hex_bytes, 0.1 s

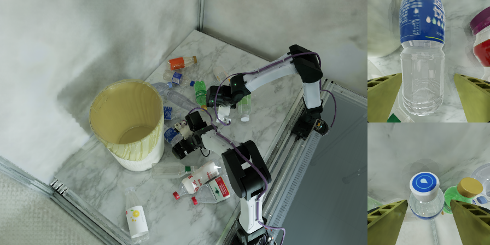R 155 981 691, -18 86 48, -98 -17 -7, 77. L -4 996 471, -39 89 22, 71 15 69, 91. Camera 1029, -1 86 51, 100 1 0

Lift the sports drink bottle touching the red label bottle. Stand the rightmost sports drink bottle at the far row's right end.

8008008007FE7FD81329380080080080080080002B
